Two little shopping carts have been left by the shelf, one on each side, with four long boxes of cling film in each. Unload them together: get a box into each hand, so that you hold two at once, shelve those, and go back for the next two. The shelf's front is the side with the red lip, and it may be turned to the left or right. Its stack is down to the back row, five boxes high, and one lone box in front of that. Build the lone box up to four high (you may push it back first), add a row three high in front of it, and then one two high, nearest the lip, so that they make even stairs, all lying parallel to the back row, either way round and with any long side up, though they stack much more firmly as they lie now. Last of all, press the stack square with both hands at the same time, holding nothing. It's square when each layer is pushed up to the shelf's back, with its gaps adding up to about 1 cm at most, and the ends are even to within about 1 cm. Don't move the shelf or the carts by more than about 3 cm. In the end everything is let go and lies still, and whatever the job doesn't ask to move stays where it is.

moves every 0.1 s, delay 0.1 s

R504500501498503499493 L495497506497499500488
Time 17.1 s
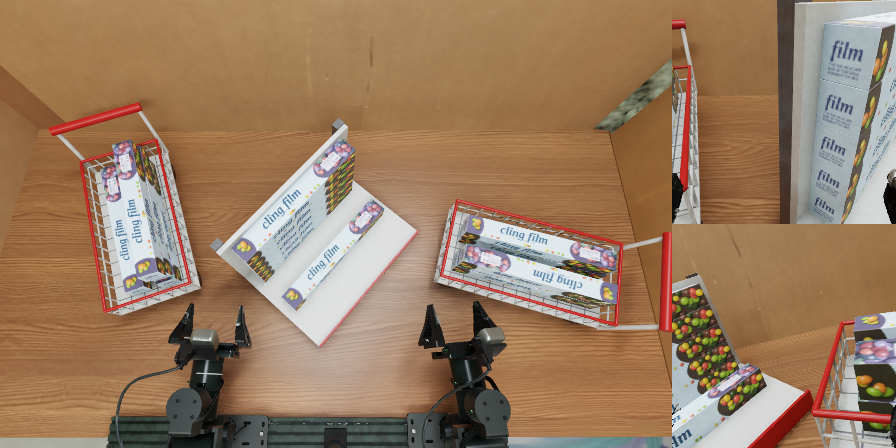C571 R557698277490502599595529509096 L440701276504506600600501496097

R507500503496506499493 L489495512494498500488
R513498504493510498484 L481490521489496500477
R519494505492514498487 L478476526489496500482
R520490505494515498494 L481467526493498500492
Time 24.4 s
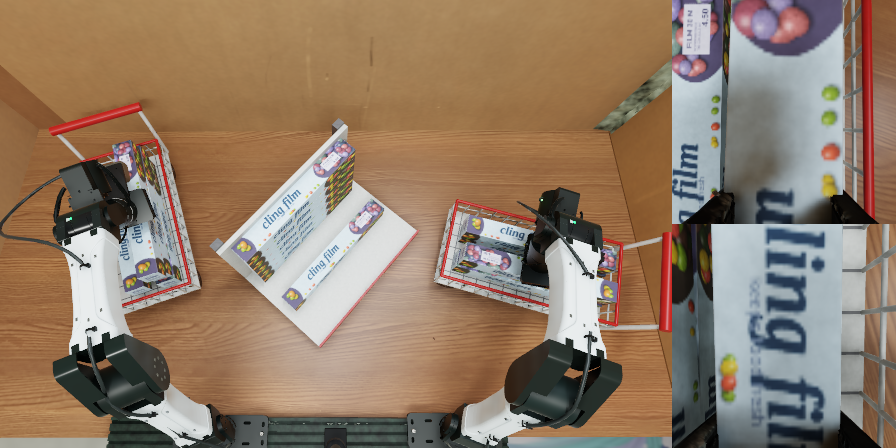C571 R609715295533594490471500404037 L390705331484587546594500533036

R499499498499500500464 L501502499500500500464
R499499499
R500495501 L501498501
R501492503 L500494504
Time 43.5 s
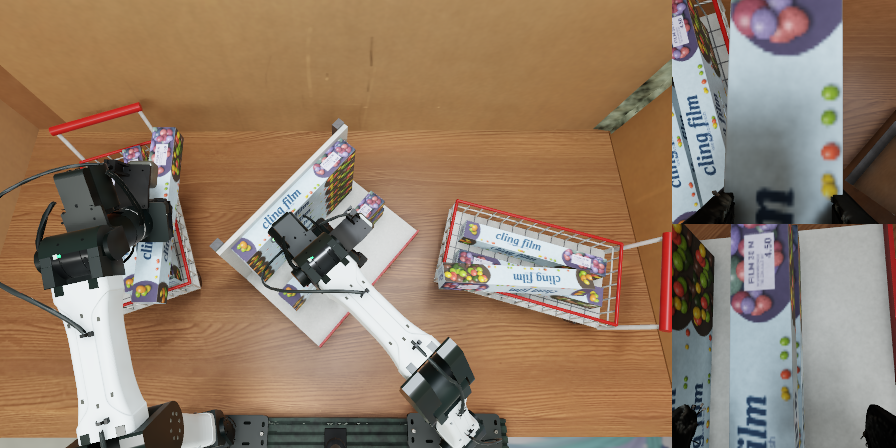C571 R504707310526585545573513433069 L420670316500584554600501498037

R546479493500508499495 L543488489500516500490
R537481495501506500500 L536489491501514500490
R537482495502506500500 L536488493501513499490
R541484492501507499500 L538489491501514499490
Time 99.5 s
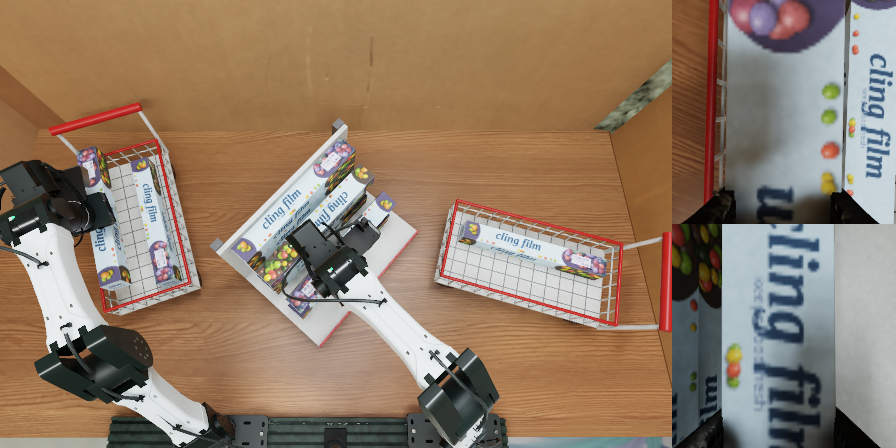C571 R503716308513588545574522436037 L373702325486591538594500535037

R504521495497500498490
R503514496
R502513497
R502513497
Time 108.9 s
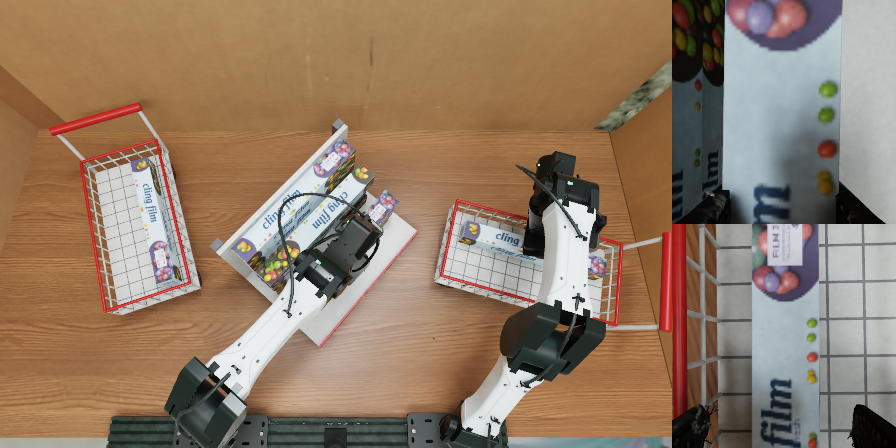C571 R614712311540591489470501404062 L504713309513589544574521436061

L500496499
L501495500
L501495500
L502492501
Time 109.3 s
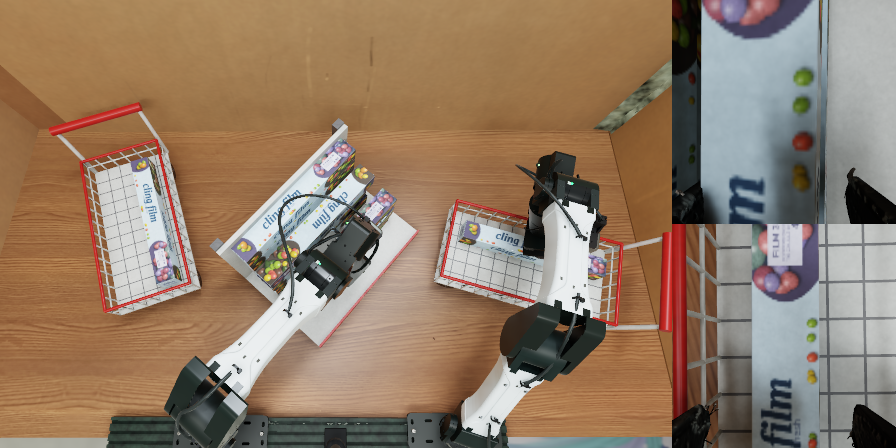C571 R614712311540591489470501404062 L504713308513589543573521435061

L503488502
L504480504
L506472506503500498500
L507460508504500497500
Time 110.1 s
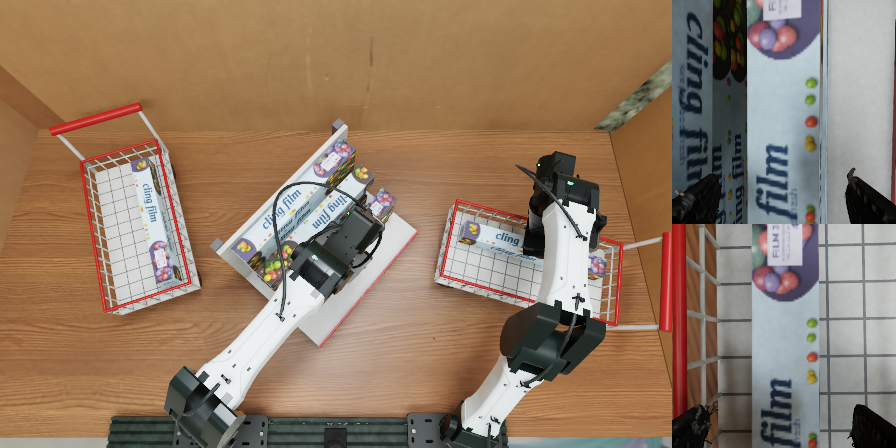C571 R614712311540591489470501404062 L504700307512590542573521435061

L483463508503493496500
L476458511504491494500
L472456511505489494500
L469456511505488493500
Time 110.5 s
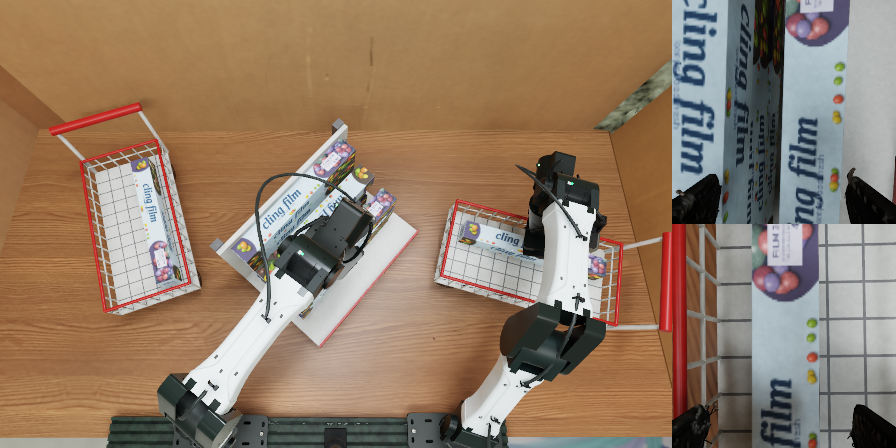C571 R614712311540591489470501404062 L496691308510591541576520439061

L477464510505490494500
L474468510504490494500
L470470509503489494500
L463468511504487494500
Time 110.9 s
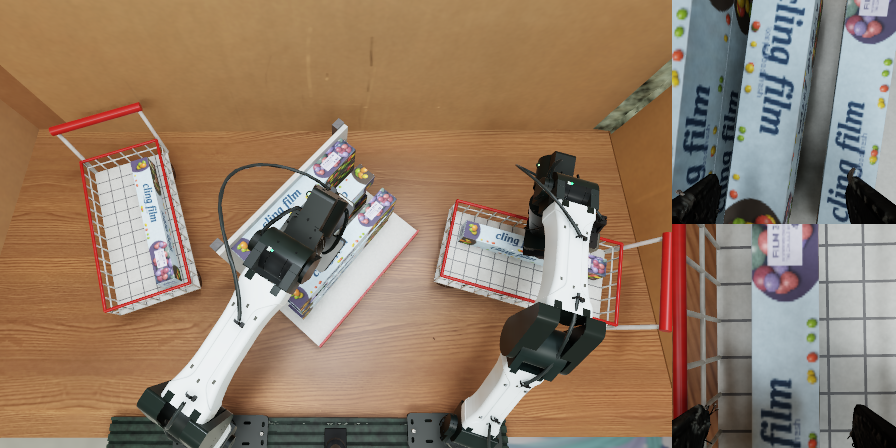C571 R614712311540591489470501404062 L488684310508590543582519445061

L471470510505489494500
L470472510505489494500
L467476510503489494500
L460477511503487494500
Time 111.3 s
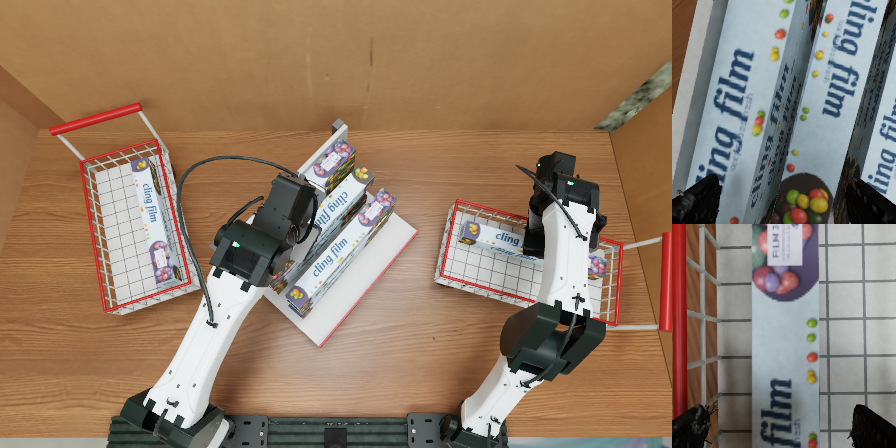C571 R614712311540591489470501404062 L476678312506589545588517456061

L469479510504489495500
L469482509504490495500
L466483510503490495500
L458483511503488495500
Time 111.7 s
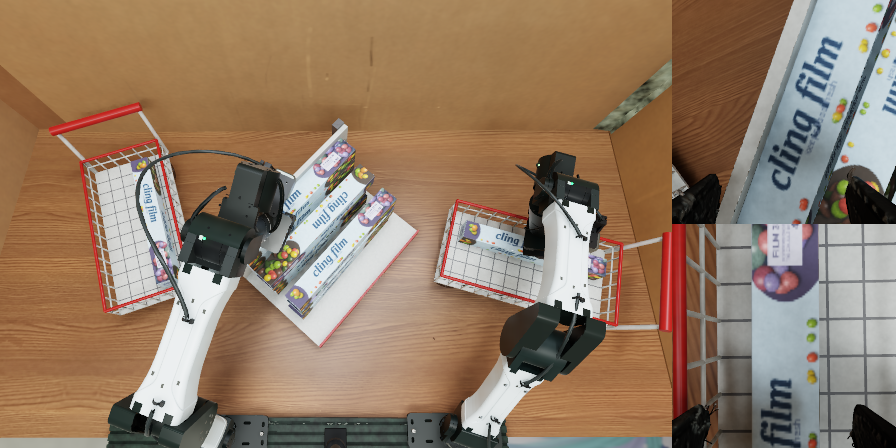C571 R614712311540591489470501404062 L464675315503589545593514466061

L467484511504490496500
L469491510503491496500
L466495510502490496500
L458496512502489496500
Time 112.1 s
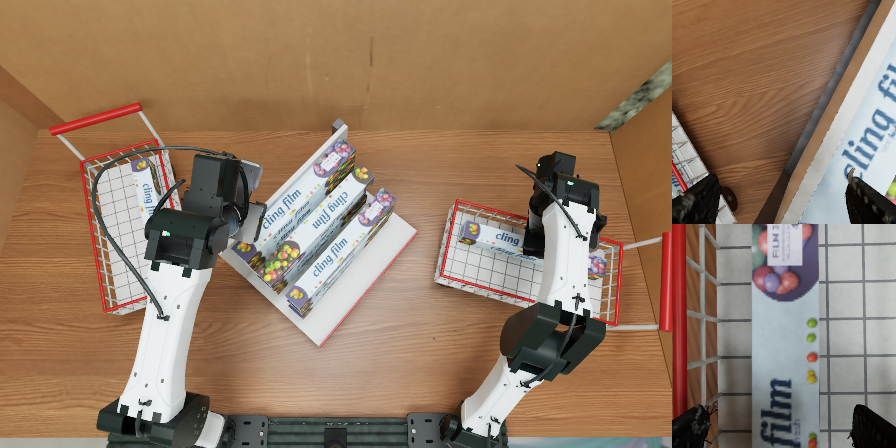C571 R614712311540591489470501404062 L452673318500588547597512477061

L467496511502491497500
L469501512502492497500
L467505514501491497500
L459510515501489497500
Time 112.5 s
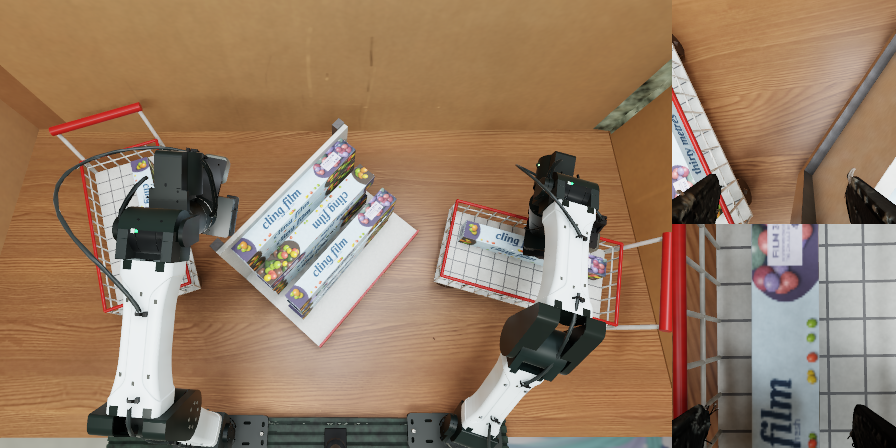C571 R614712311540591489470501404062 L440672319497588548599510488061

L467512514500491497500
L468519514498492497500
L467527514497492496500
L461532514496490496500
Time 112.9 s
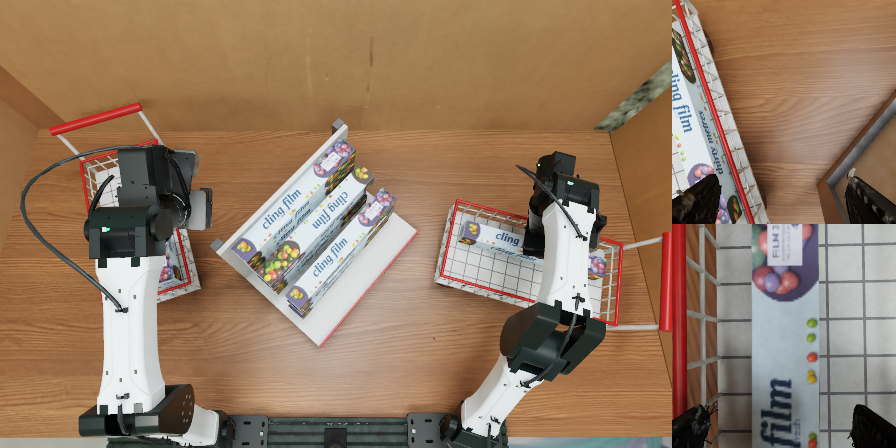C571 R614712311540591489470501404062 L429673322494587550600508498061

L469529511495492497500
L470530510496492497500
L468532512497491497500
L462536511496489496500
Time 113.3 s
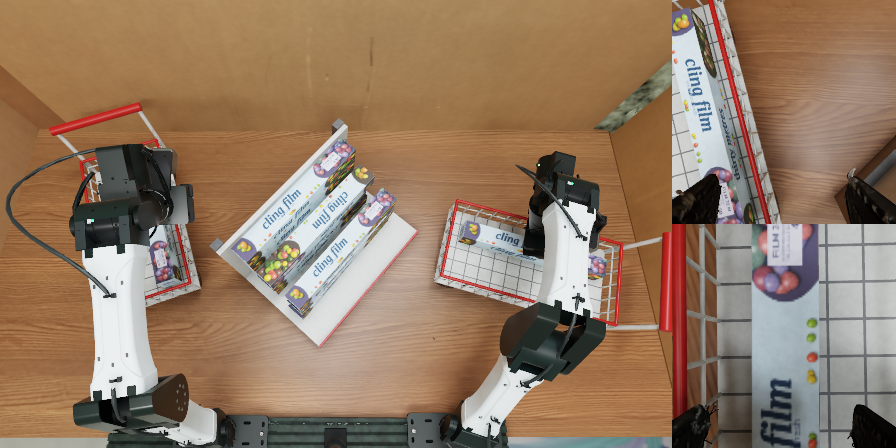C571 R614712311540591489470501404062 L419679325491587548600506507061

L469533508495491496500
L470536508496491496500
L469537509497491496500
L465541509496489495500
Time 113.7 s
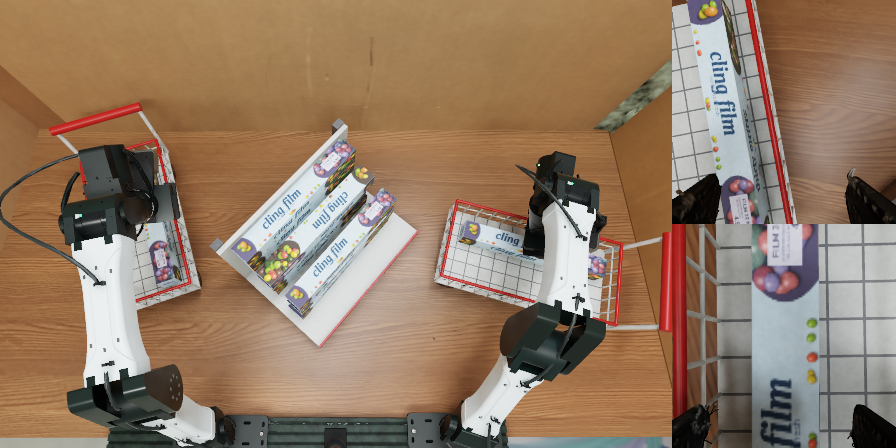C571 R614712311540591489470501404062 L409686327488588546599505515061

L471538506495490495500
L473540506496491495500
L473540507497491495500
L472542506497490495500
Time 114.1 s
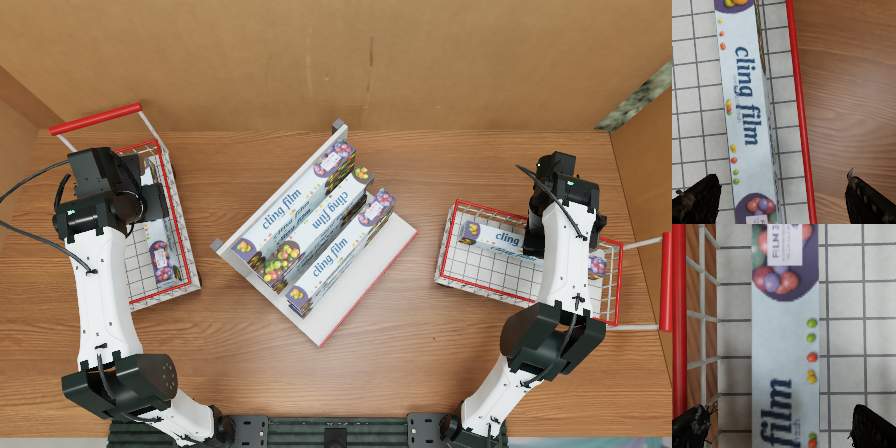C571 R614712311540591489470501404062 L400694329486589544597504523061

L474542504496491495500
L483533502496493496500
L488529502497494496500
L489528503498495497500
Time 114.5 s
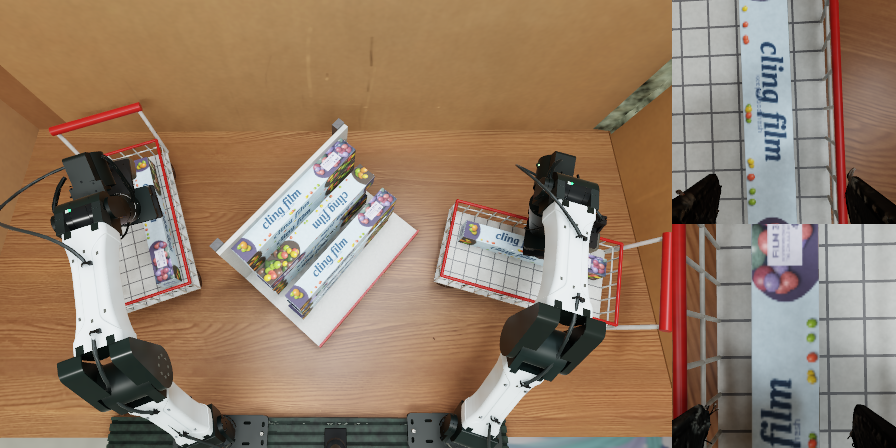C571 R614712311540591489470501404062 L395701330486590541596503528061

L489530502498495497500
L489530501497495497500
L490529500497495496500
L490527501497496497500
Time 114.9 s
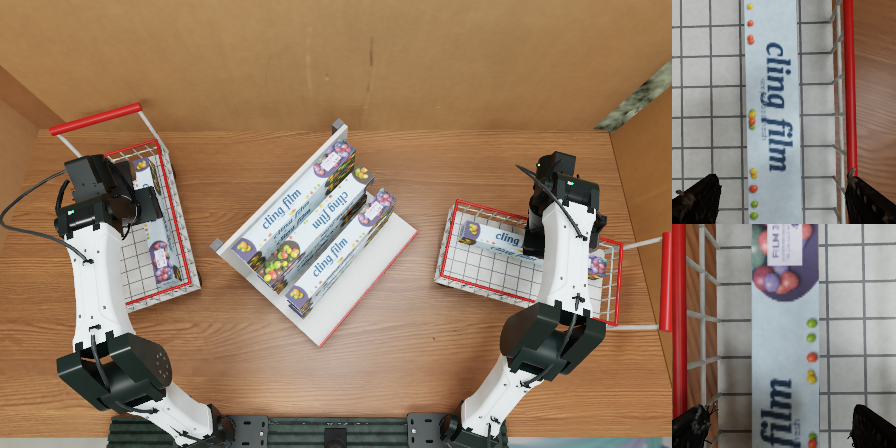C571 R614712311540591489470501404062 L393704330485590542596502530061

L490526500497496497500
L491526501497496497500
L492525500497496497500
L493523500497496497500
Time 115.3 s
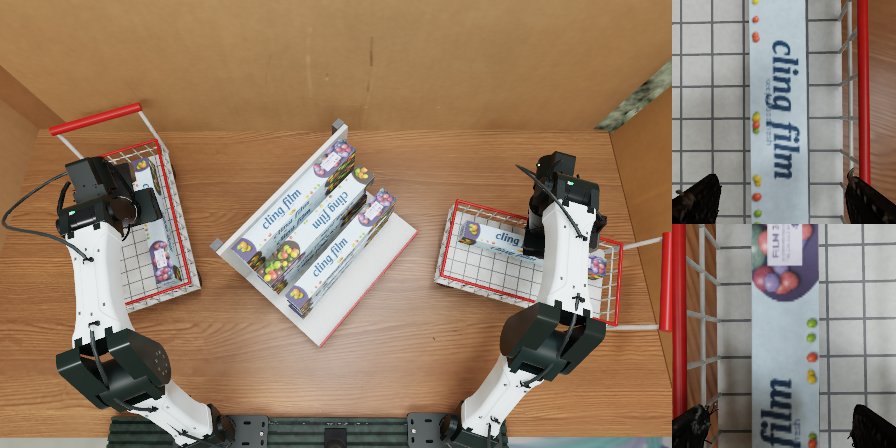C571 R614712311540591489470501404062 L392707331485590541595502531061

L494520500497496497500
L494519500498497497500
L494518500498497497500
L494518500498497497500
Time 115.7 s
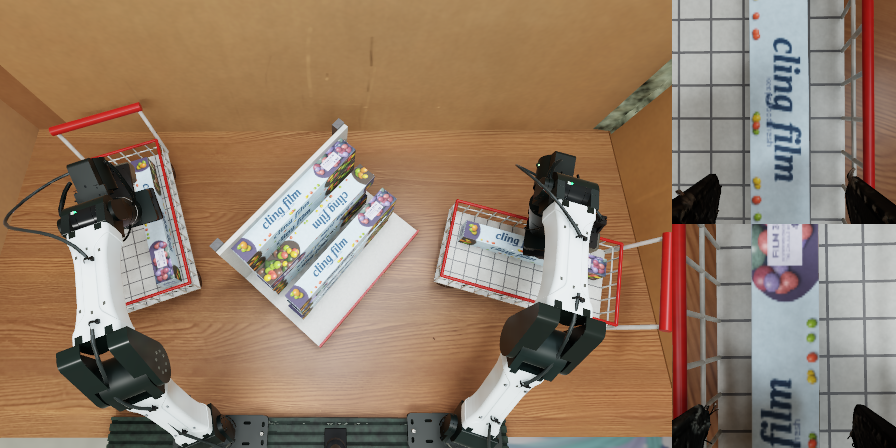C571 R614712311540591489470501404062 L391708331485590541595502531061

L496515500498497498500
L498509500
L499503500
hold
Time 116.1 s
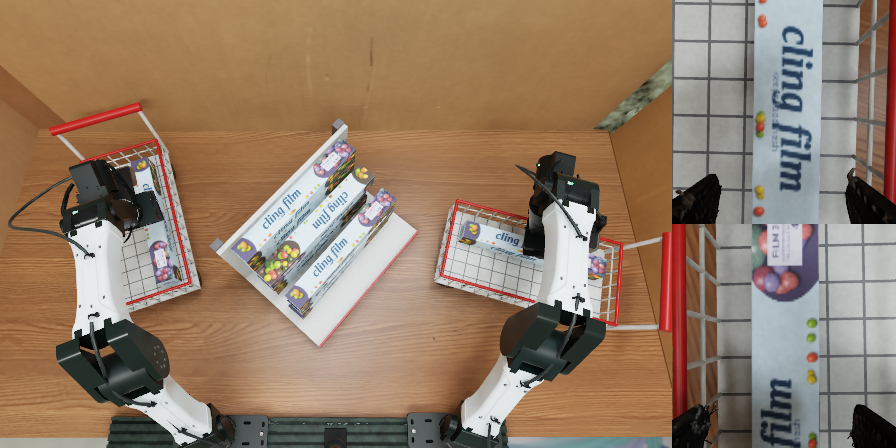C571 R614712311540591489470501404062 L390712331486591538594501534061

hold
hold
R499507499 L500507500
R499514499498500500500 L500513500
R498526497 L501524499
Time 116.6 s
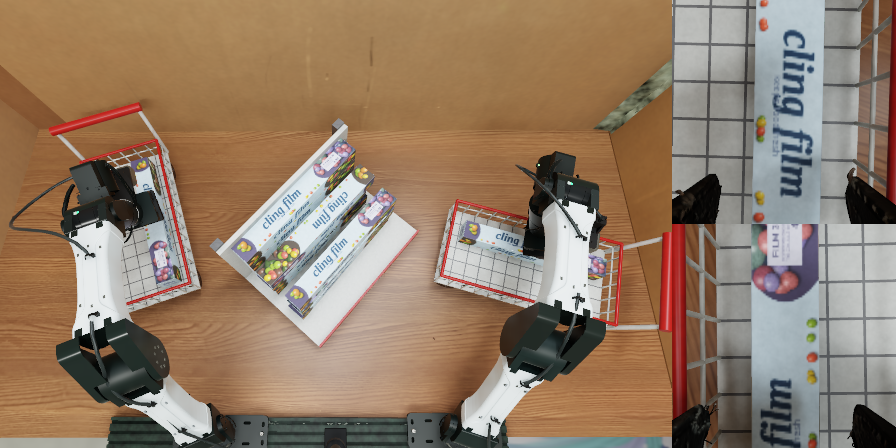C571 R614713311540591488470501404062 L390714331485591539594500534061

R499534497 L501530499
R498537496 L502532498
R498534495 L502531498
R498522496 L502520498
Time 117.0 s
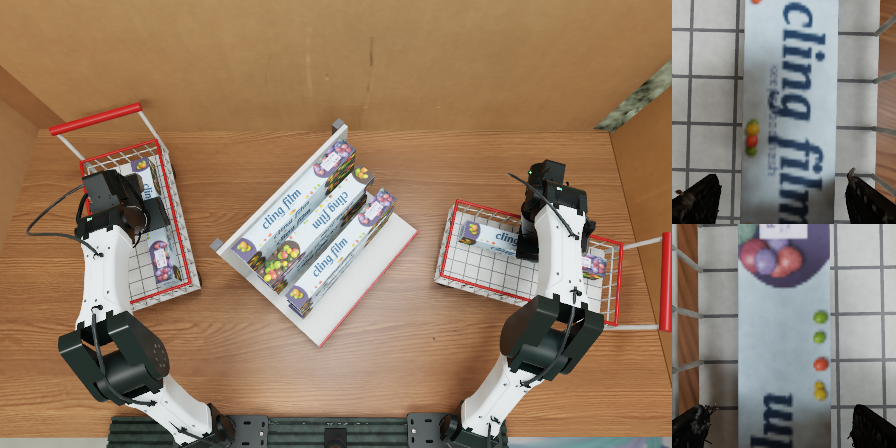C571 R614723311540591488470501404062 L390724331485591540594500534061

R498513496 L501509498
R499507498
R499506498
R499506498
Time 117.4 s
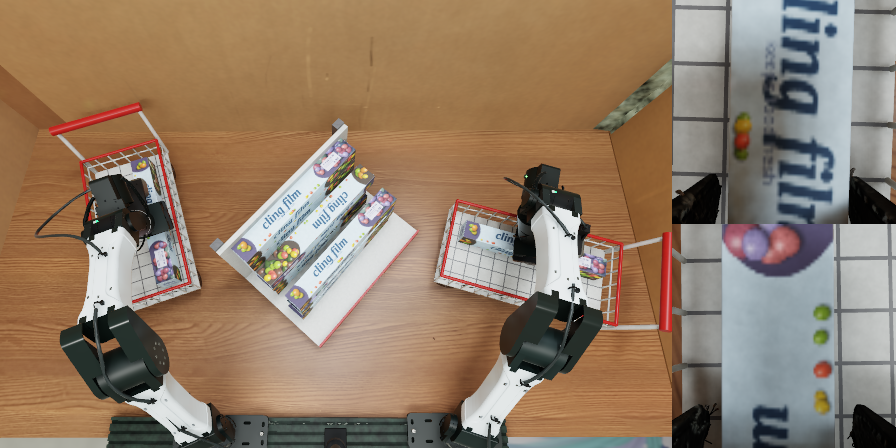C571 R613725311540591487470500404062 L390727330486591538594500534061

R499506498
R499504498499500500460 L501499501500500500460
R499502499500500500460 L500499501500500500460
R499501499500500500460 L500499501500500500460
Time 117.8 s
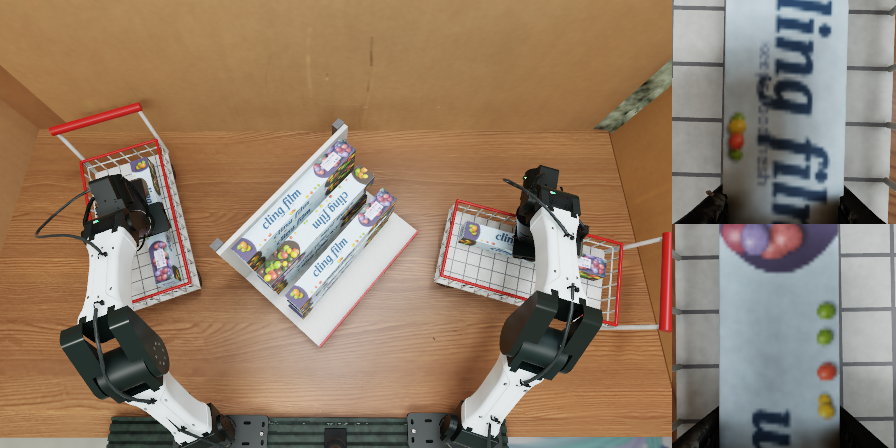C571 R613726310540591487470499404037 L390727330486591539594500534036

R499501499500500500465 L500499501500500500464
R499501499500500500465 L500499501500500500464
R499501499500500500465 L500499501500500500464
R500498500 L499495502
R501494502 L499492504
R501486502 L498484504
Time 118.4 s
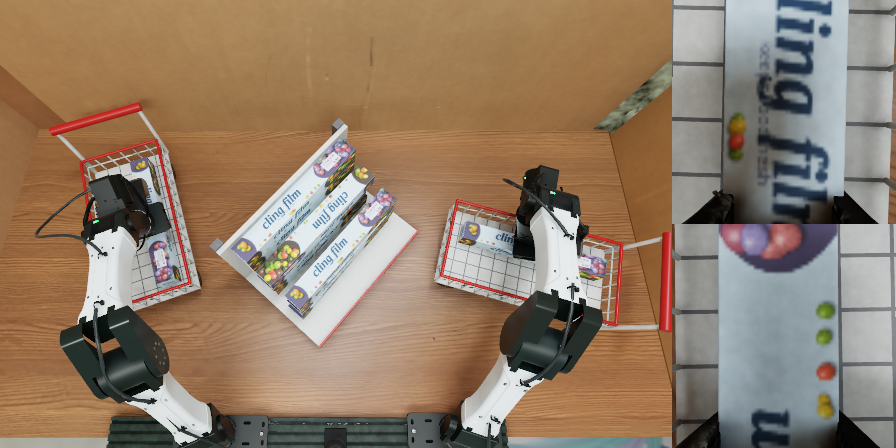C571 R613726310540591487470499404037 L390727330486591538594500534036

R501479504 L498477504
R498466506504500498490 L498461505
R496455509509500497490 L497445507503500502490
R496444509513500496490 L498434509506501503490
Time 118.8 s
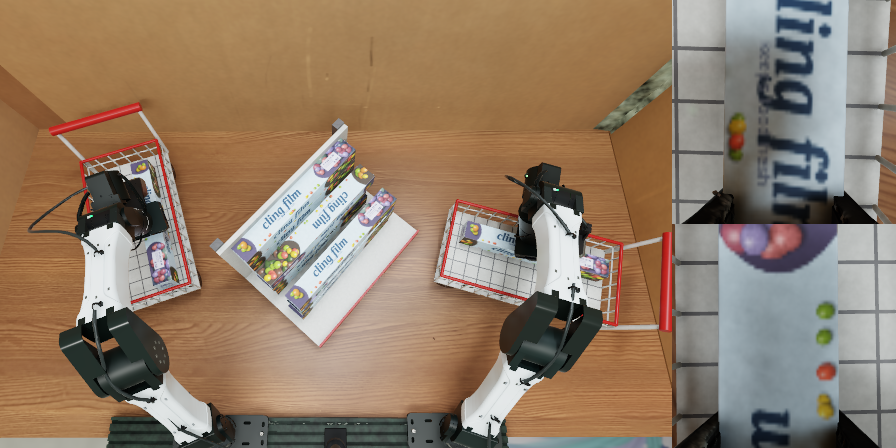C571 R613722310539591485470497405037 L391721328489594532594500534036

R496431509517500495490 L499432508507502504490
R496430509518500495490 L509439499507504504490
R496438508517500495490 L516442494508506505490
R496451506513500496490 L522441489508508506490
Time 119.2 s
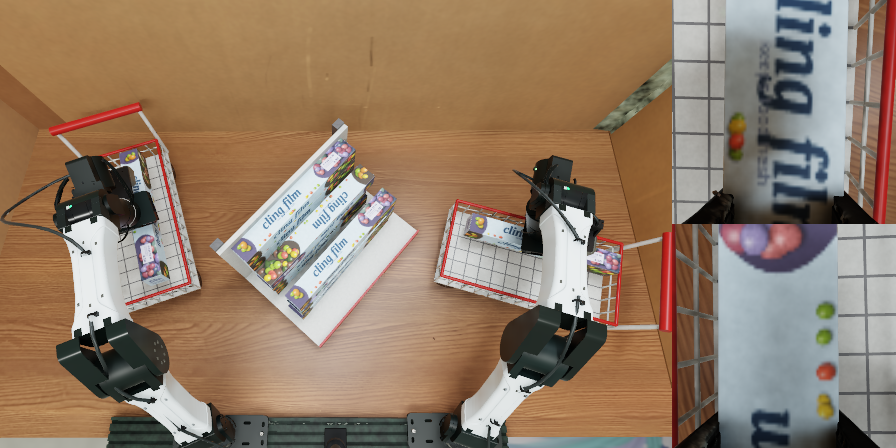C571 R613710311542591494470507405037 L392709327489594533594500534036

R496464504510500497490 L520445492509507506490
R497469504508500497490 L524448488508509506490
R497470503508500497490 L527455483506509505490
R497470503508500497490 L531457478504510505490
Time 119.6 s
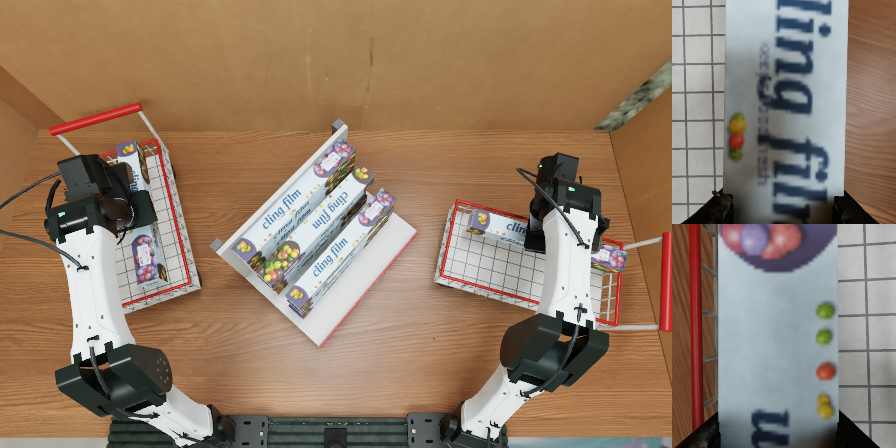C571 R613709311542591495470509405037 L398697324488592538596501529037

R497470503508500497490 L526461483505509505490
R497470503508499497490 L527461483506510505490
R498473503507499498490 L528462479505510505490
R500482502504500498490 L533460475505511505490
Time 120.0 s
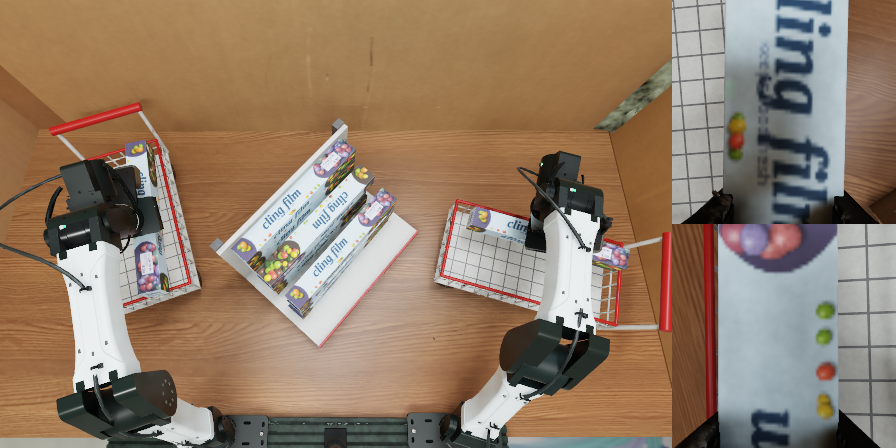C571 R612704312543590499470513406037 L404690319489591540597502522037

R501494500 L527464481505509505490
R500503500 L527464481506509505490
R500504500 L529467479505510505490
R500504499 L534466476505511505490
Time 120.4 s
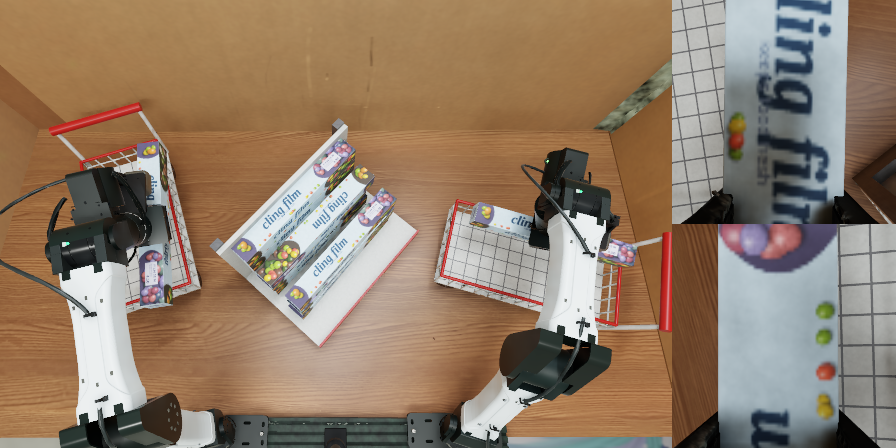C571 R612700312545589502470517406037 L413682313491590543599504514037

R501504499 L527469480505510505490
R501504500 L528470480505510505490
R501504500 L531473479505510506490
R500504500 L537471477505512506490
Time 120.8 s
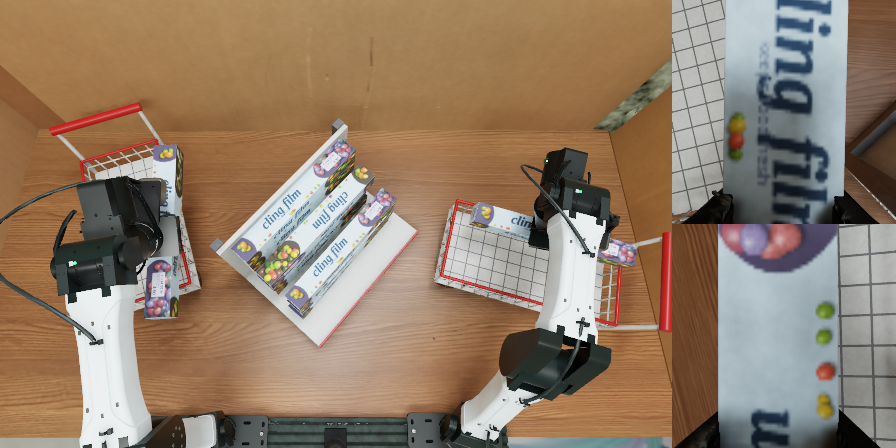C571 R612700312545589502470517406037 L423675308493589545600506504037

R500504500 L528473480505509505490
R500504500 L528475481506509505490
R500504500 L531477482506509505490
R500504500 L538477478506511505490
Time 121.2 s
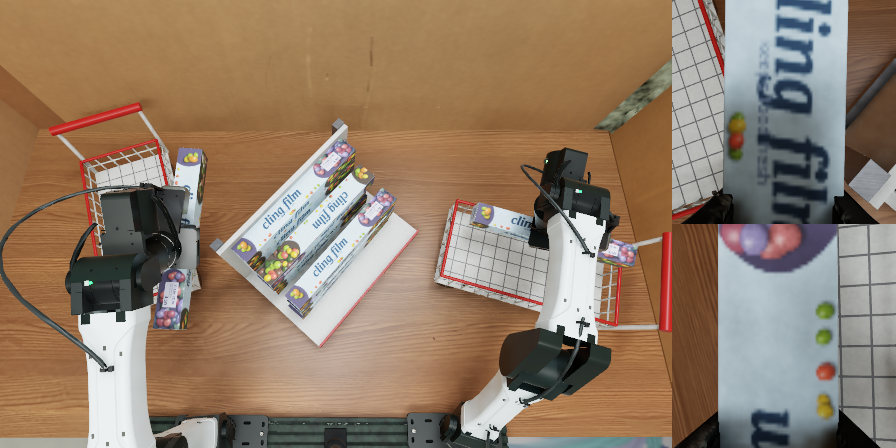C571 R612700312545589502470517406037 L434670303495587548599509494037

R500504500 L528480480505508504490
R500504500 L528483481505507504490
R500503500 L531486482505507504490
R500503500 L538486481505509504490
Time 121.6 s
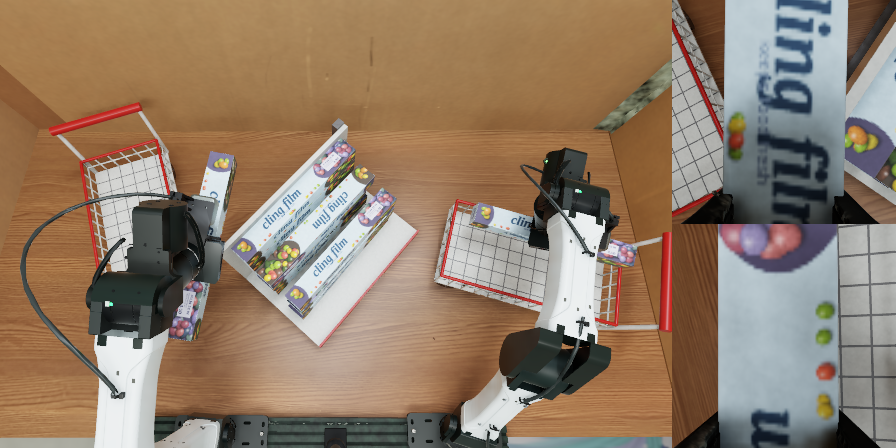C571 R612700312545589502470517406037 L444667299497586551598512484037

L527487483505506503490
L526489484505506503490
L529492483505506504490
L536493482505508504490
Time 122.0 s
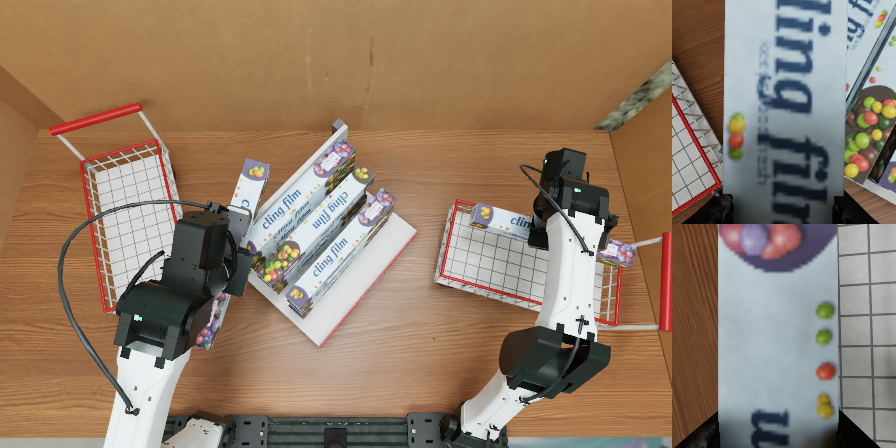C571 R612701312545589501470516406037 L457666295501585552595516472037

L525492485505505503490
L523494487506504503490
L526496487506505503490
L534498486506507503490
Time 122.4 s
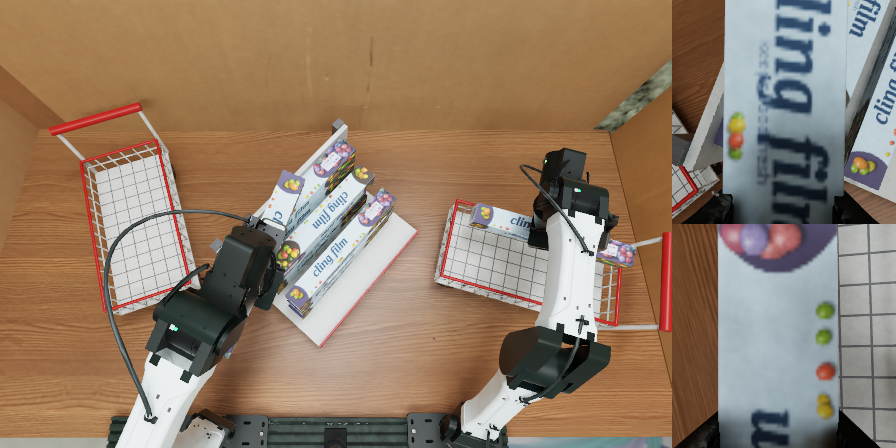C571 R612701312545589501470516406037 L469668291503585552591520463037

L524495490506504502490
L524500492505503502490
L527504494505504503490
L534510492504506504490
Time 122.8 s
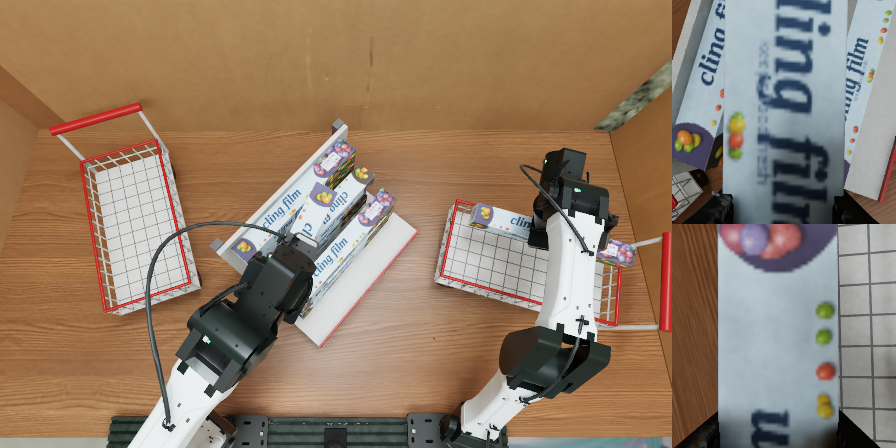C571 R612701312545589501470516406037 L480669287506584554587522456037

L525509495503504504490
L524511496503503504490
L526512497504503503490
L532516495504504504490
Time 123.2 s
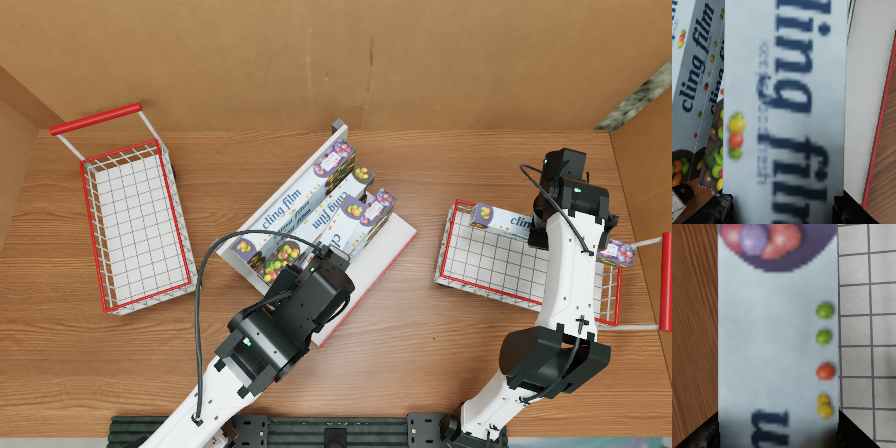C571 R612701312545589501470516406037 L489674285507584554583525451037

L523513496503503504490
L522515498504503504490
L523516500504503504490
L529521499504504505490
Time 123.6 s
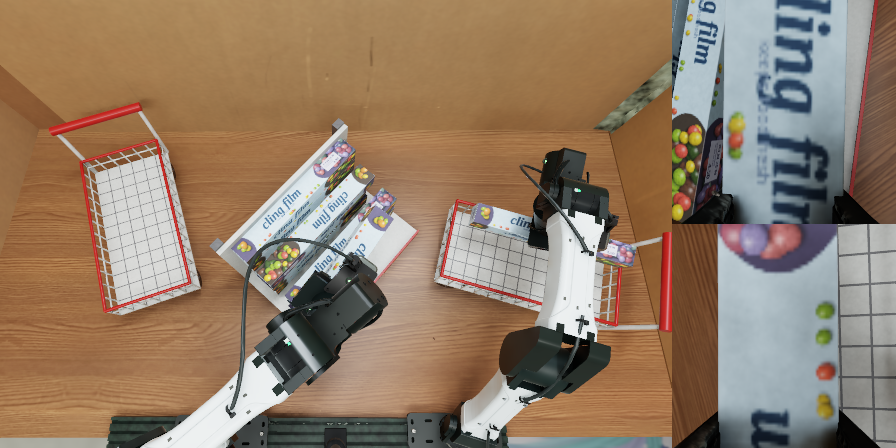C571 R612701312545589501470516406037 L499680284508584554580528446037

L521517499503503504490
L518519502503502504490
L518521505504502504490
L522527506504503505490
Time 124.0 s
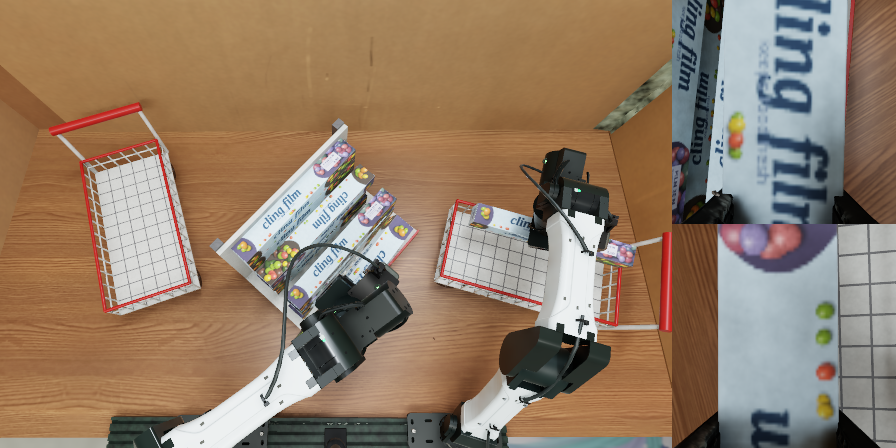C571 R612701312545589501470516406037 L509689284508583555576531443037

L516523503503503506490
L511523507503502506490
L509524512504502506490
L508531515504502507490
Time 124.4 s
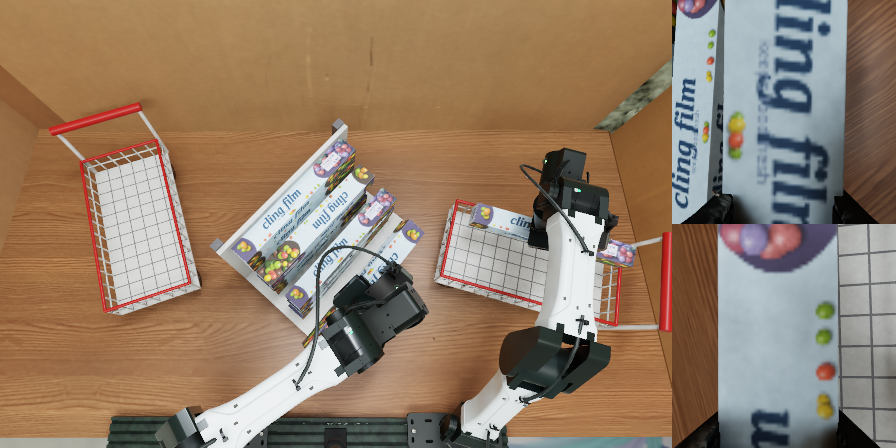C571 R612701312545589501470516406037 L515699286506583555574533441037

L503525511502502507490
L500525512502502507490
L500523515504501505490
L498526517504501506490
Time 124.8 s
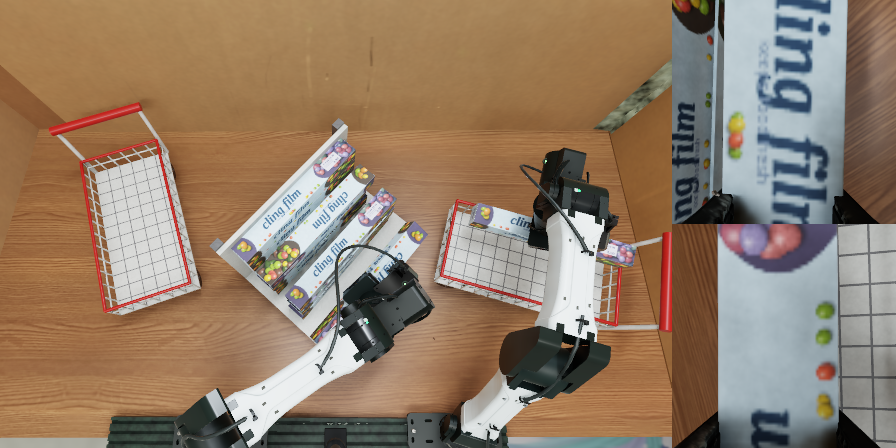C571 R612701312545589501470516406037 L518709289504584554571536440037

L494526516502500507490
L493515512502500506490
L493509510503501504490
L494506510504501503490
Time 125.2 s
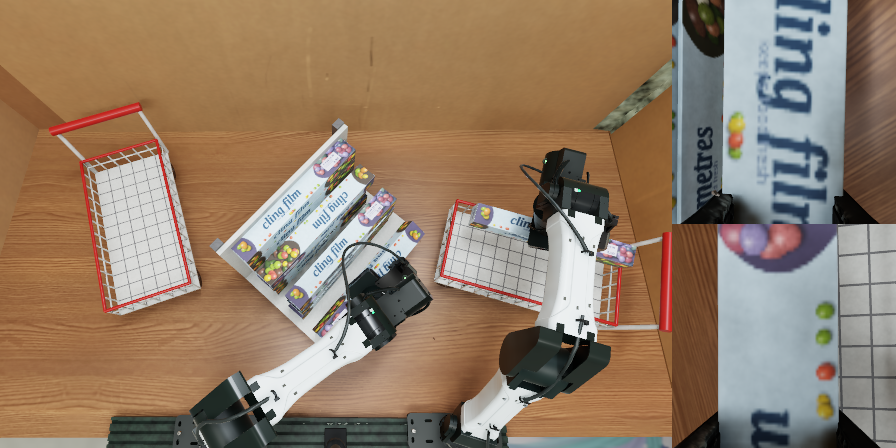C571 R612701312545589501470516406037 L518718293501584554570538439037

L493508510504501504490
L492508509503500504490
L492507508503500504490
L493506507503500504490
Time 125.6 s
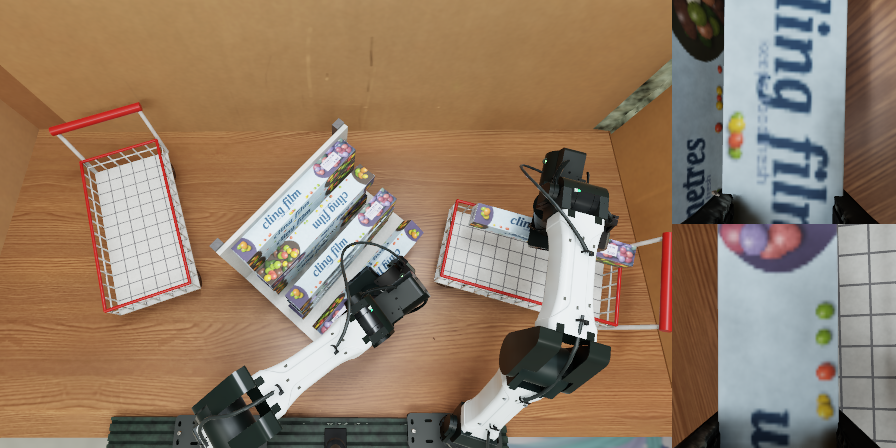C571 R612701312545589501470516406037 L518722294500584554569539439037

L493505507503500504490
L493505508503500504490
L493503508503500503490
L493501506503500503490
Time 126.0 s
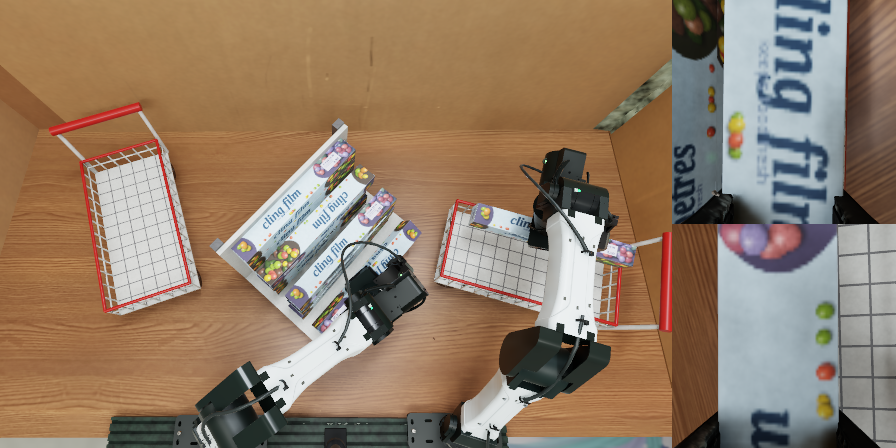C571 R612701312545589501470516406037 L517724295500584554569540439037

L494498505503500503490
L495497504503500503490
L495497504503500502490
L495496505503500502490
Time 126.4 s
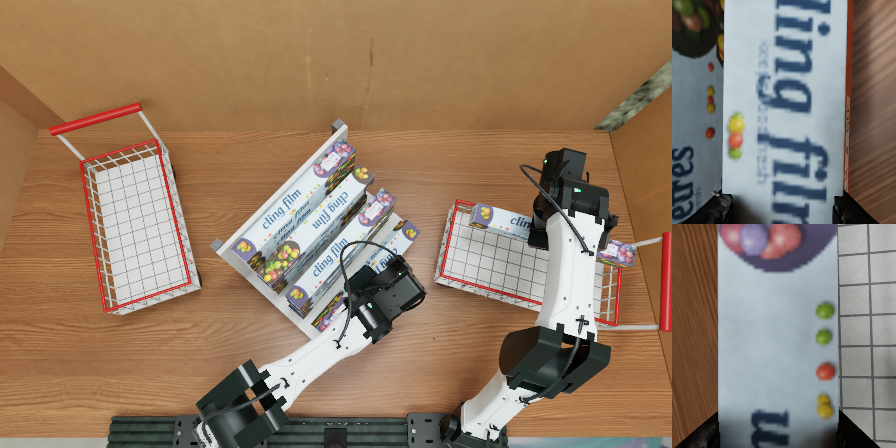C571 R612701312545589501470516406037 L517725296499584555569540440037

L495497504502500502490
L497496503
L498497502
L500497500
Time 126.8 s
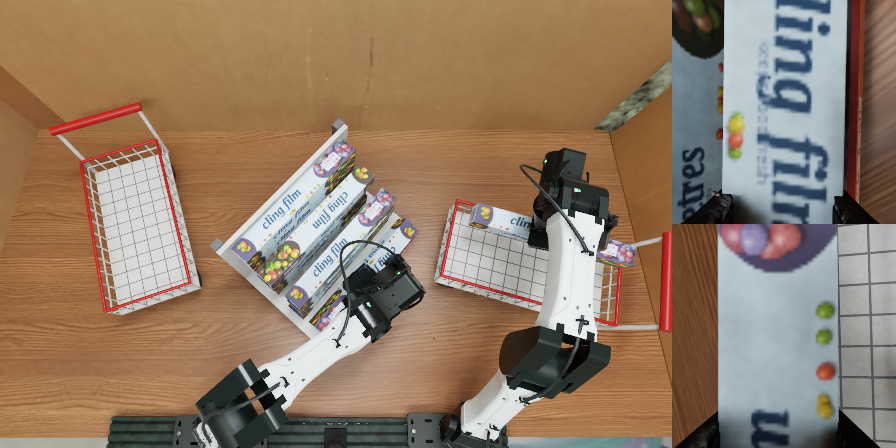C571 R612701312545589501470516406037 L516725297497583556568543440037

L500498500
L501498500
L501498500
L501498500
L501498500
L501498500
L501498500
L501498500
L501498500
L501498500
L501498500
L501498500
hold
L501498500
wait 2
L498506502
L496513504
L492520506501500501490
L487526504
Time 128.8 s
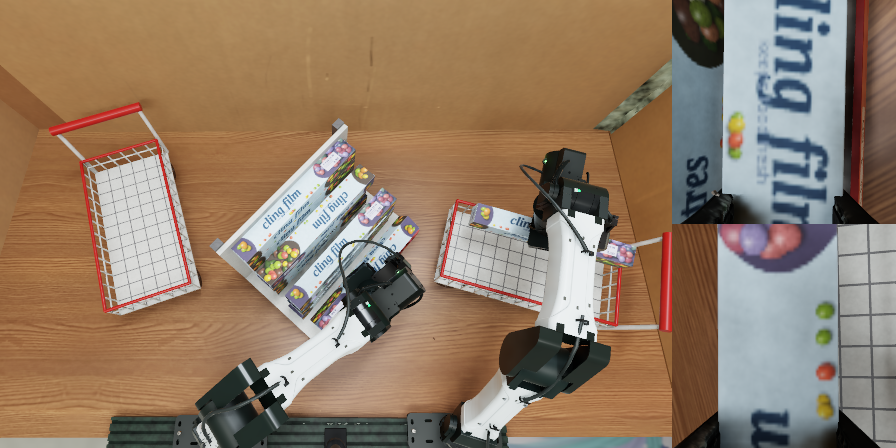C571 R612701312545589501470516406037 L516725299499581558569542442037

L481522507498501503490
L477517511498501504490
L474513513498502503490
L473510514499502503490
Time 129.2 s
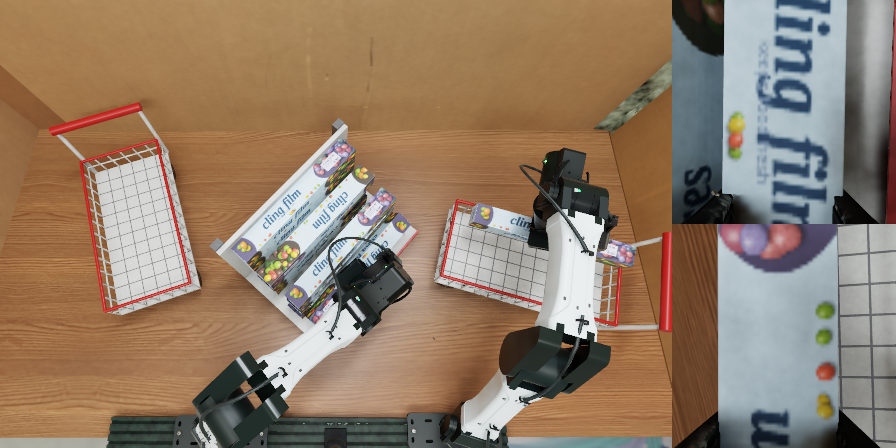C571 R612701312545589501470516406037 L512729302500582557569542441037

L469507515499501504490
L467503516500501504490
L475501512500501503490
L483500506501501503490
